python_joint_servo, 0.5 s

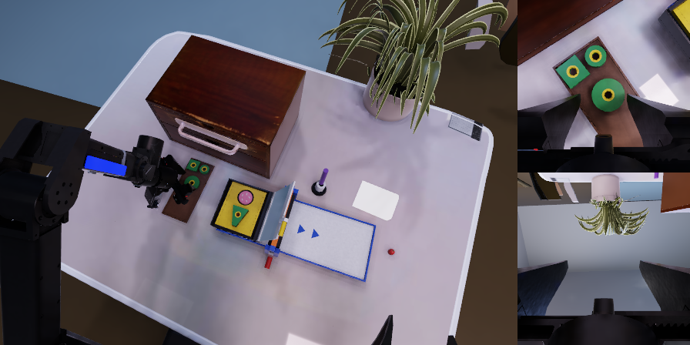R joints -3 -4 -1 -5 -4 1, 243 -268 308, 98 2 -18, -2 100 4, 90. L joints 8 138 70 3 23 -139, 438 287 29, 35 -27 -90, -60 -80 0, 63. Camera 225 -25 803, 36 14 -92, 32 -95 -2
right.servo_j([-0.053, -0.063, -0.023, -0.092, -0.062, 0.019])
right.gripper.move(0.090)
left.servo_j([0.136, 2.404, 1.223, 0.055, 0.396, -2.428])
left.gripper.move(0.063)

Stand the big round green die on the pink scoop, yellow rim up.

left.servo_j([0.132, 2.441, 1.238, 0.076, 0.394, -2.429])
